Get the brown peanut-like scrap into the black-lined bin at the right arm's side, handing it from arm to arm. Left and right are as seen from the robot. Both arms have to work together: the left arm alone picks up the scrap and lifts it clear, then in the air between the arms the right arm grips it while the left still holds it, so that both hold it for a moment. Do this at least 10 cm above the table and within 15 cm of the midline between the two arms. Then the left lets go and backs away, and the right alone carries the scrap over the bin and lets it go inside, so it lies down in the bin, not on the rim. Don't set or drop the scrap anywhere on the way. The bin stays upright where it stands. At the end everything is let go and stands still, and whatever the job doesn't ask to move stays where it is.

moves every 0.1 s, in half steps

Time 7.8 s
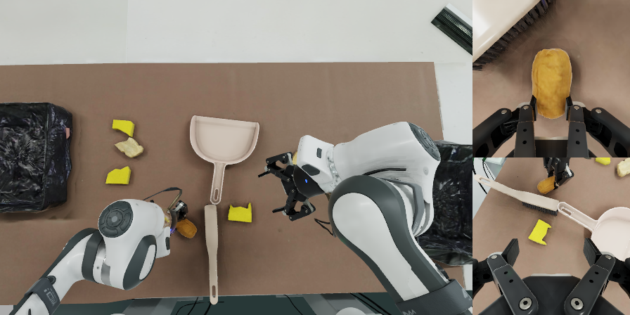C581 R524661251442579477464500593088e603581156 L464715229517598488443500418035e415581148

L497498497500500500464
hold
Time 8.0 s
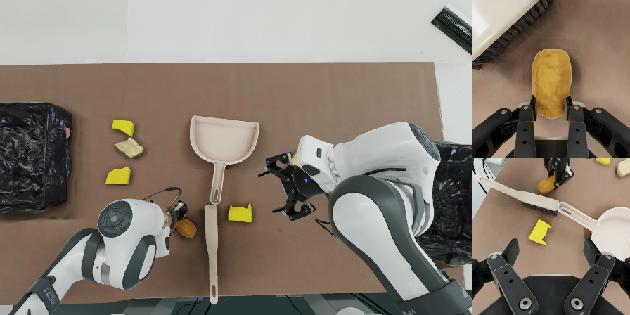C581 R524661251442579477464500593088e603581156 L463715229517598488443500418035e415581147

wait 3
L498470496
L498440496
L501412497500490500490
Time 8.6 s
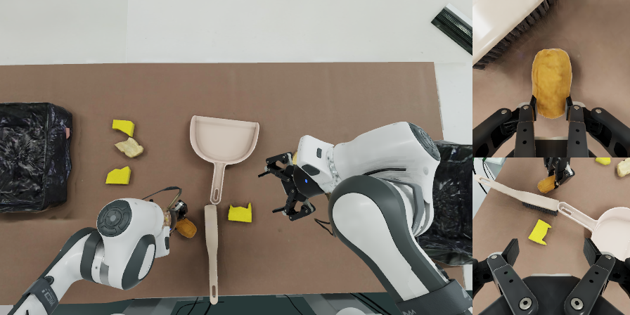C581 R524661251442579477464500593088e603581156 L464712230517598488443500418035e414581146

L501390497500478500490
L505384496501466502490
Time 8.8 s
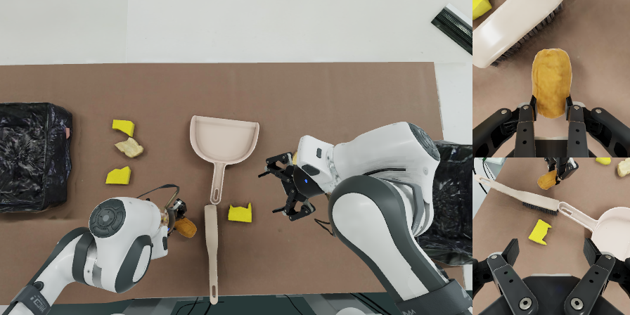C581 R524661251443579477464500593088e603581156 L464705231519598489446501416035e413580142

L508384494499458503490
L520392496499454503490
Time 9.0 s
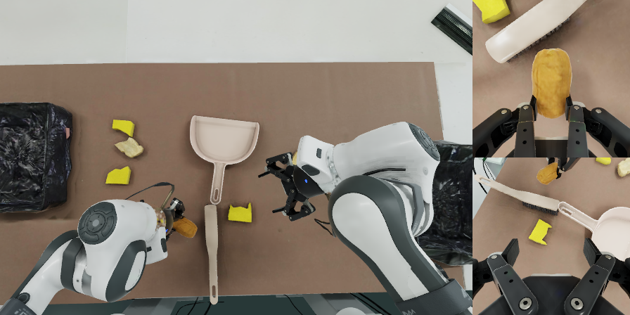C581 R524661251443579477464500593088e603581156 L466697231520598491455501411035e412579137

L529400501499454503490
L543412508499452503490
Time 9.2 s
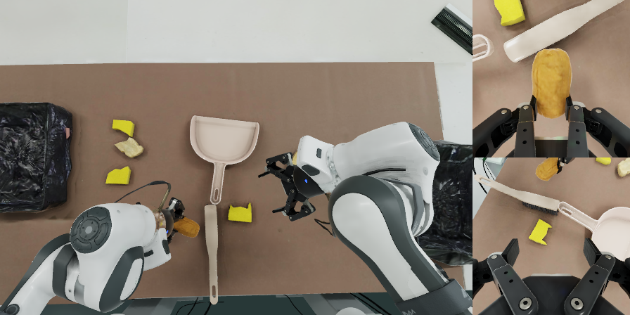C581 R524661251443579477464500593088e603581156 L468690231521598493465501406035e411579134

L551420513497452503490
L563434518497452503490
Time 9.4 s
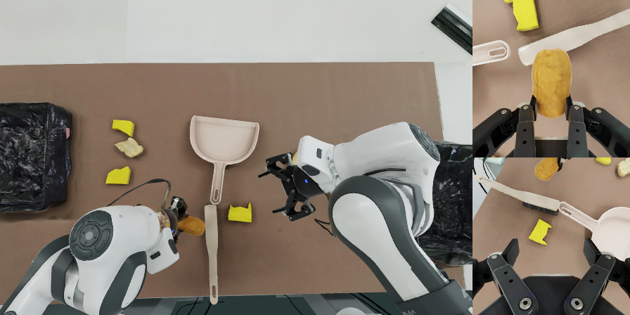C581 R524661251443579477464500593088e603581156 L473684233522597496476501403035e411579132

L571444522497452503490
L575458526497452503490
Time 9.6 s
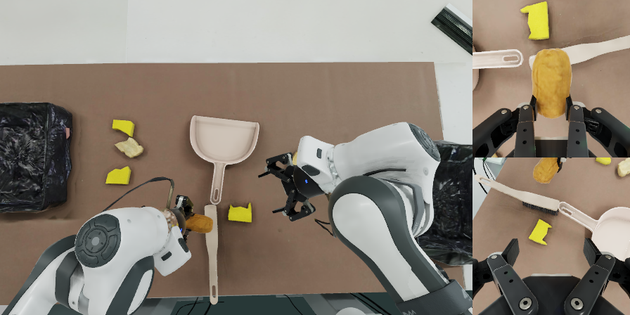C581 R524661251443579477464500593088e603581156 L479679234523597498487502401035e412579132

L579470531495452504490
L582484538496452506490
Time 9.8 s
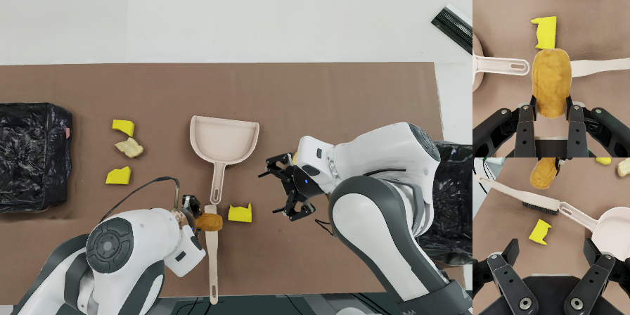C581 R524661251443579477464500593088e603581156 L485677234523597500498500400035e413579134

L583492545498454505490
L561500541500466504490
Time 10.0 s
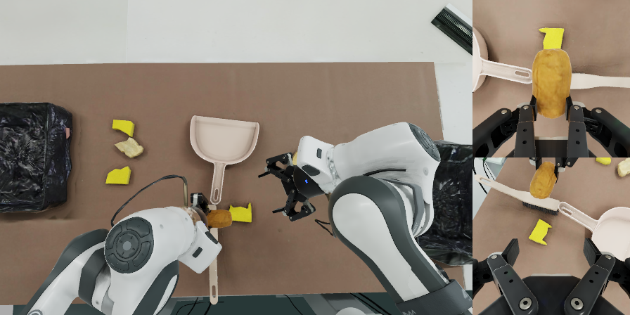C581 R524661251443579477464500593088e603581156 L491676236523597501508499400035e415580137

L557502541500468504490
L549500537500470504490
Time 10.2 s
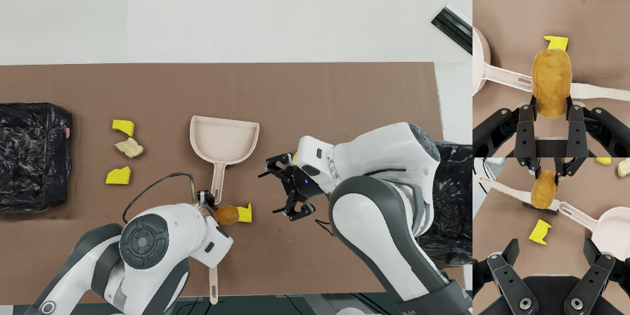C581 R524661251443579477464500593088e603581156 L495676238522597502515499401035e417580140

L548496536502470504490
L540496531502476504490
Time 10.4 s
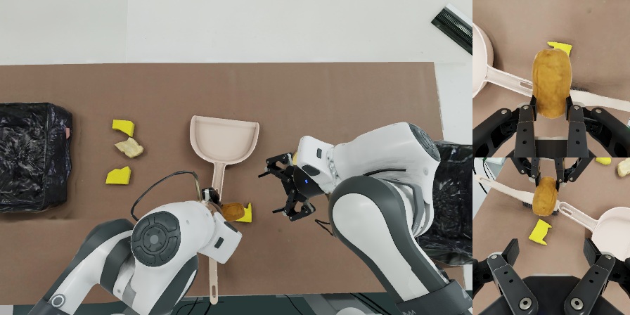C581 R524661251443579477464500593088e603581156 L499676239522597503521498402035e418580142

L534498529502478504490
L529500527504480505490
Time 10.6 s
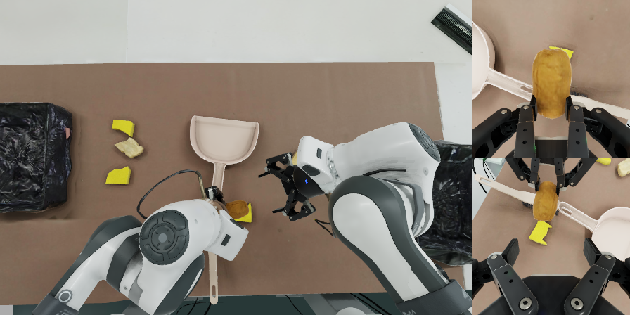C581 R524661251443579477464500593088e603581156 L501675240522598503524498403035e418581144

L527500523504482505490
L527500521503484503490
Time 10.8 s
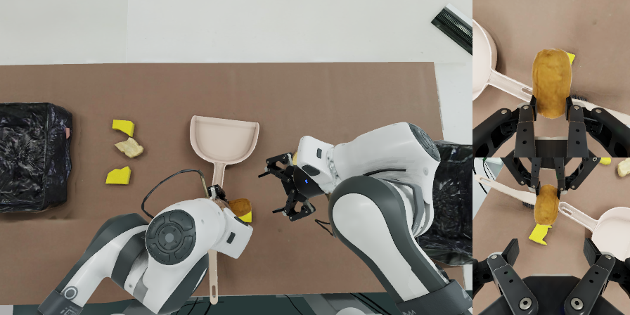C581 R524661251443579477464500593088e603581156 L503675241521598504528498404035e419581145

L524498520503484503490
L522498521503484503490
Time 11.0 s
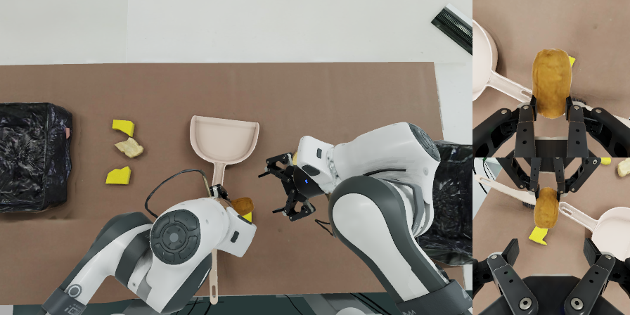C581 R524661251443579477464500593088e603581156 L504675242522598505530498405035e419581146

L522500521502484504490
L521500517502486504490
